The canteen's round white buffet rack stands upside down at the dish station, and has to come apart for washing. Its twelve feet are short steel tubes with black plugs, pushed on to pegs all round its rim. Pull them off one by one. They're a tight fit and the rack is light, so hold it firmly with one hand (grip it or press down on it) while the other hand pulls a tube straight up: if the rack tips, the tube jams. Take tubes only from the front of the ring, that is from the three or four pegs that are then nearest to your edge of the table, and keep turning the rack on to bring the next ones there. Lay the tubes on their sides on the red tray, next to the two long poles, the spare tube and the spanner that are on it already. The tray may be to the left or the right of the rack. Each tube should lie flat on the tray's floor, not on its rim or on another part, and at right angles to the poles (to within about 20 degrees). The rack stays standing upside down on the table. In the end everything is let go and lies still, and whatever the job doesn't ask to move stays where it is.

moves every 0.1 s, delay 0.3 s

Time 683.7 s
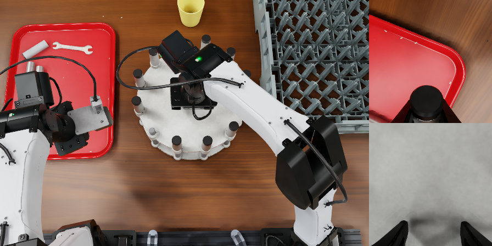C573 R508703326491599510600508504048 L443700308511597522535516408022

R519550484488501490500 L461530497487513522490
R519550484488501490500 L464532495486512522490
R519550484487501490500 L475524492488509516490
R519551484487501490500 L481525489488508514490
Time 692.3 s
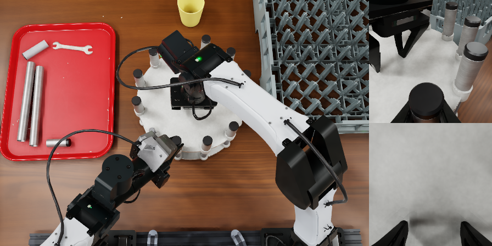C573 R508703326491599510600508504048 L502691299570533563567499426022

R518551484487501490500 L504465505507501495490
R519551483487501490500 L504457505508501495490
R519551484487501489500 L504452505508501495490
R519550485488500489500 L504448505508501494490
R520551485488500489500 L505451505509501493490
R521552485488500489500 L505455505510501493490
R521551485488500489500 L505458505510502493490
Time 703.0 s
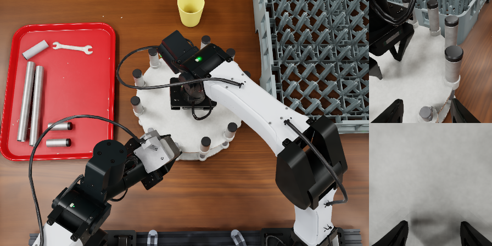C573 R507703326490599510599510503047 L502683295573543554555511417043

R520551485488500489500 L511510509496491495500
R520551485488500489500 L507510511497494496500
R521551485488500489500 L508509509498497497500
R521551485488500489500 L508508505
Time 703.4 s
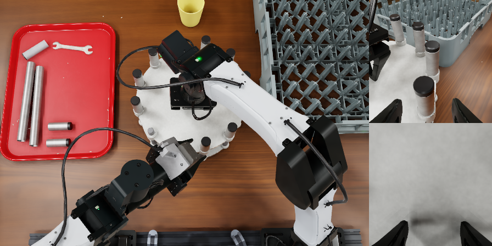C573 R507703326490599510599510503047 L514685294574534559562501421044

R520551485488500489500 L507505504
R520551485488500489500 L505502502
R520551485488500489500 L505502502
R521551485488500489500 L505501502
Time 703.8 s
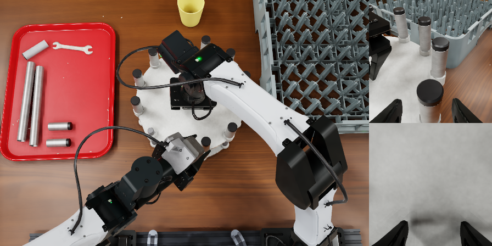C573 R507703326490599510599510503047 L516688297572534560564500423044

R521551485488500489500 L506502502
R521551485488500489500 L506502502
R520551485488500489500 L504500501
R520551485488500489500 L503498500
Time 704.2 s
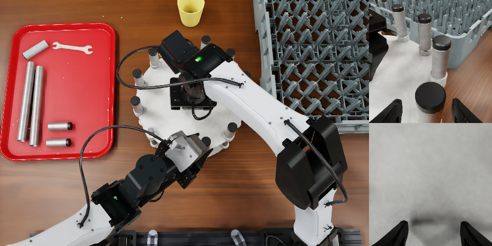C573 R507703326490599510599510503047 L517690298572534560564500423044

R520551485488500489500 L502495499
R520551485488500489500 L502495499
R520551485488500489500 L502495499
R521551485488500489500 L502495499
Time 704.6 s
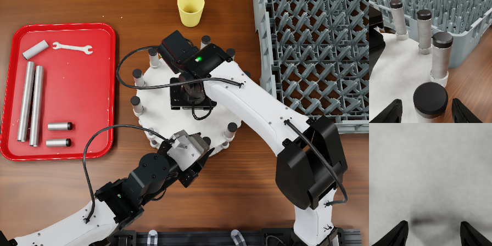C573 R507703326490599510599510503047 L518691299572535560564500423044

R521551485488500489500 L501496499
R521551485488500489500 L501497499
R520551485488500489500 L501498498
R520551485488500489500 L501498498
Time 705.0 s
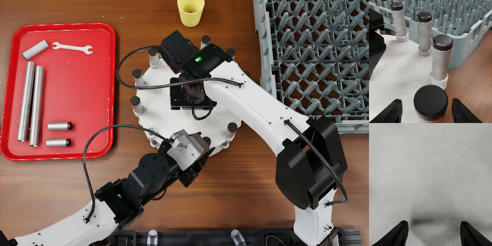C573 R507703326490599510599510503047 L518691299572534560564499423044

R520551485488500489500 L501498499
R521551485488500489500 L500498500
R521551485488500489500 L500497500
R521551485488500489500 L500498500
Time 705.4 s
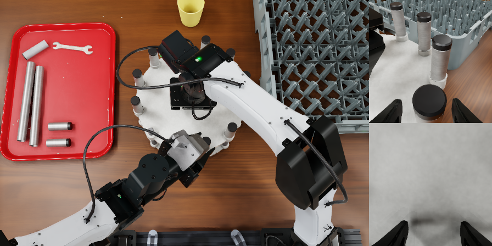C573 R507703326490599510599510503047 L518691299573534560564498423044

R520551485488500489500
R520551485488500489500
R520551485488500489500
R520551485488500489500 L500500499500500501475
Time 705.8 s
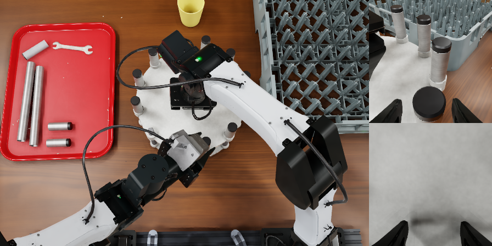C573 R507703326490599510599510503047 L518690299573533560564498423044

R520551485488500489500 L501500499500499501475
R521551485488500489500 L501499499500500501478
R521551485488500489500 L500499500500499501487
R521551485488500489500 L501493502502499499488
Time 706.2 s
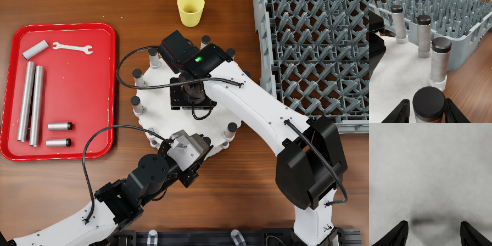C573 R507703326490599510599510503047 L519690299573533560564498423027

R520551485488500489500 L503487503503500497488
R520551485488500489500 L504480504504500496490
R520551485488500489500 L506472505506500494490
R521551485488500489500 L506464505506500493490
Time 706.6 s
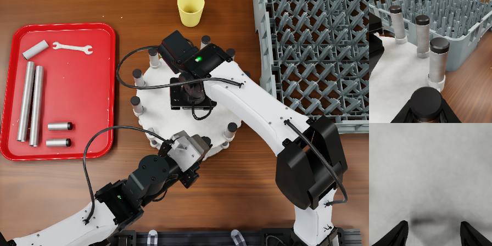C573 R507703326490599510599510503047 L519690298573533560564498423022

R521551485488500489500 L506457505506500493490
R520551485488500489500 L506451505506500493490
R521551486488500488500 L506447505507500492490
R522551487489500488500 L507448506508500491490
R523551486489500487500 L508450507509500490490
R523551486489500487500 L509454507508500490490
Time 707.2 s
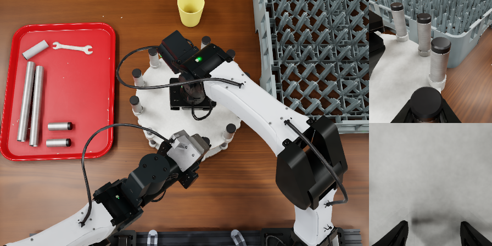C573 R507703325489599509599511503047 L518689298572537560564499423022

R523551487489500487500 L509455507508500490490
R523551487489500487500 L509455507508500490490
R523551487489500487500 L509455507508500490490
R523551487489500487500 L509456506508500490490
R523551487489500487500 L508459507508500491490
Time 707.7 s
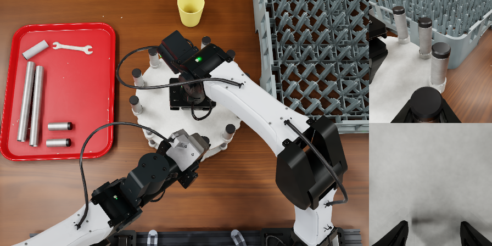C573 R506703325489599509599511503047 L518688298571536560565499424022

R523551487489500488500 L503483504503500497490
R523552486489500487500 L497534498493500508490
R523551487489500488500 L497543498492500510490
R523551487489500488500 L496534498494500508490
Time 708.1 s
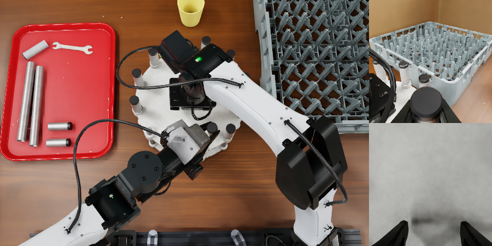C573 R507703325489599509599511503047 L521667300576515563564499423022

R523551487489500488500 L497522498496500505490
R522551486489500488500 L498510499
R522551486489500488500 L499504499
R522551486489500488500 L500502500
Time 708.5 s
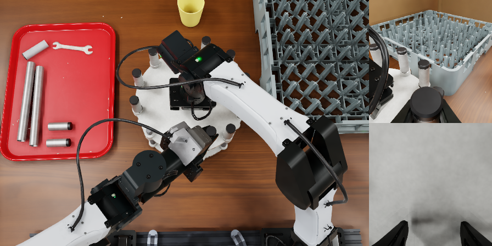C573 R507703325489599509599511503047 L521674300575523562564499423022

R522551486489500488500
R522551486489500488500
R522551486489500488500
R523551486489500488500
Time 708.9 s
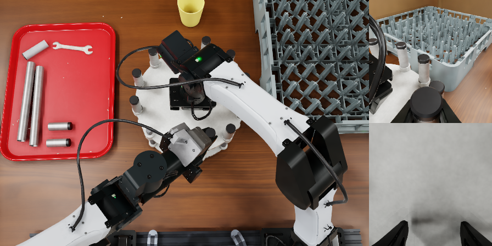C573 R507703325489599509599511503047 L520676300575525562564499423022

R519542489489500488500 L487502500499501503490
R515534491489500488500 L475503500498501506490
R513527493489500488500 L465497500498504509490
R509518496491500489500 L465491498499508510490
R505510498493500491500 L467486498499512511490
R502501501495500493500 L471475499502514510490
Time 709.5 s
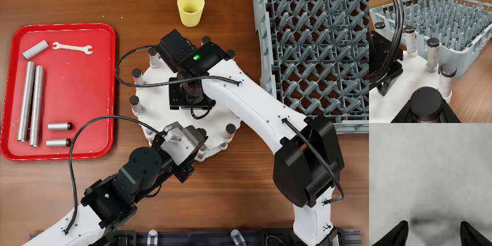C573 R507703325491599507600509503047 L513681300571535562566499425022

R500491499497508495500 L472475499502516511490
R498481498500517497500 L471479499503516512490
R496477490502524498506 L472480501504517512490
R495480483502527498506 L472483502504518513490
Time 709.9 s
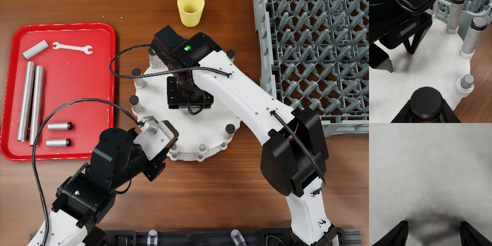C573 R507702324499600497600501501047 L495686300563557552564500423022

R495483474501529498510 L470485504504518514490
R493480471503530500507 L469486506505517514490
R494480466504532500505 L467488509506517515490
R496483462503532500500 L466490510506517516490
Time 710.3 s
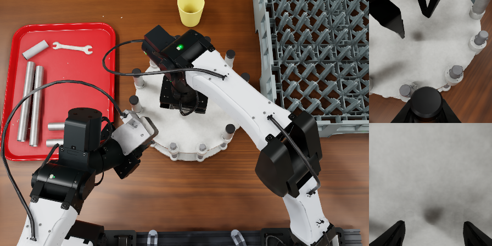C573 R504698319500600496598499479056 L482687298556573539556500417022

R497491464502533499500 L464494513505516517490
R498496467502533499500 L462498515504515518490
R499501474502534499500 L460503518502514520490
R501503478502533499500 L460506521501513520490
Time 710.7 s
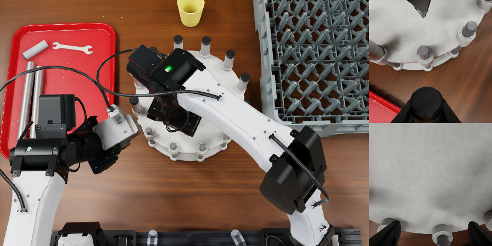C573 R499694306500600497588499453061 L470687299548583528546503411022

R503506486502533499500 L461509523500512521490
R506509491502532499500 L461511524499511521490
R507512496502523499500 L461512524498510521490
R508514498502514499500 L461513526497509522490
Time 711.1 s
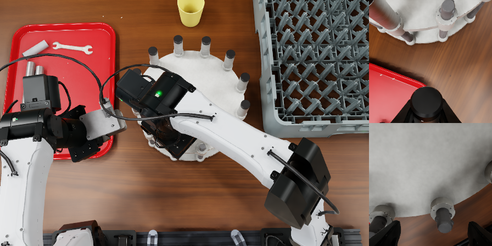C573 R496696298500600497570498428060 L458692304535592520534507406022

R508510499502507499500 L461513527497509522490
R509507499502504499500 L461514529497509522490
R508504499502502499495 L462514530497508522490
R508503499502501499495 L462515530497508522490
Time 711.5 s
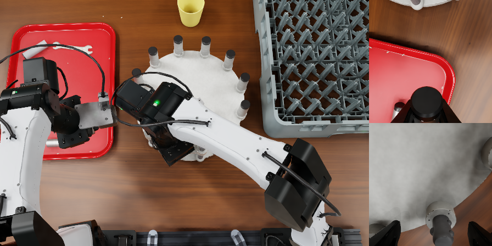C573 R496701297500600497556498417060 L449698308520598510525505403022

R508501499 L463516530497508522490
R508500499 L464516530496508522490
R508500499 L465518529496509522490
R508500499 L467518529496509522490
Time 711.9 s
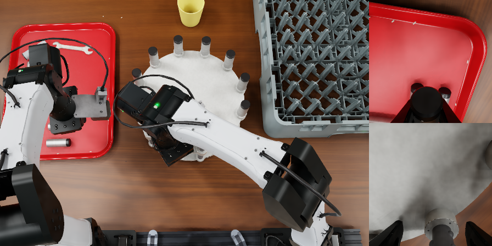C573 R496703297499600498554498416056 L438706316500600502517502401022

R508500499 L476510522497507516490
R508500499 L480509519499505513490
R508500499 L483509520501504510490
R506500500 L484512520501504509490
